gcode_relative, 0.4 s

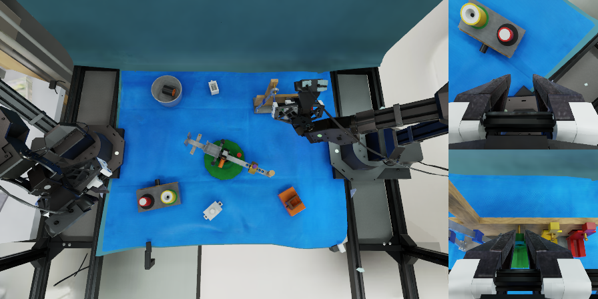R 167 -214 105, 78 4 -63, 5 -100 1, 11. L -156 330 205, -25 -23 -94, -66 75 -1, 28. Camera -167 21 772, 23 -2 -97, 0 -100 2

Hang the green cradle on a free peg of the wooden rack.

T1 G91 G1 X6.3 Y1.2 Z1.4 A0.0 B0.0 C0.1 S0.0
T2 G91 G1 X0.0 Y0.0 Z0.0 A0.0 B0.0 C0.0 S28.3
